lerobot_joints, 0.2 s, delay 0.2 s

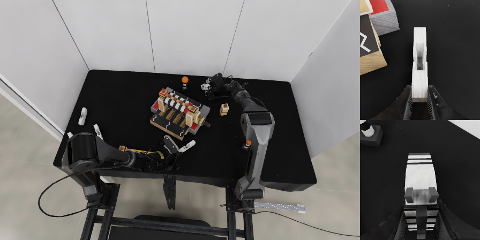R joints 4 124 -89 43 31 -65, 527 -183 44, 50 40 -76, 61 -79 -1, 28. L joints -70 97 -30 -36 -25 24, 179 -23 35, 46 -60 -65, -79 -61 -1, 15. Camera -158 -24 922, 50 0 -87, 3 -100 2
{"right_j1.pos": 3.7, "right_j2.pos": 124.3, "right_j3.pos": -88.8, "right_j4.pos": 42.9, "right_j5.pos": 31.1, "right_j6.pos": -65.1, "right_grip.pos": 28, "left_j1.pos": -70.1, "left_j2.pos": 96.7, "left_j3.pos": -30.4, "left_j4.pos": -35.8, "left_j5.pos": -24.9, "left_j6.pos": 24.3, "left_grip.pos": 15}

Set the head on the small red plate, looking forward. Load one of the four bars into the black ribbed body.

{"right_j1.pos": 9.0, "right_j2.pos": 117.7, "right_j3.pos": -95.3, "right_j4.pos": 31.5, "right_j5.pos": 42.1, "right_j6.pos": -47.8, "right_grip.pos": 0, "left_j1.pos": -70.4, "left_j2.pos": 92.2, "left_j3.pos": -32.4, "left_j4.pos": -45.5, "left_j5.pos": -20.2, "left_j6.pos": 34.5, "left_grip.pos": 0}
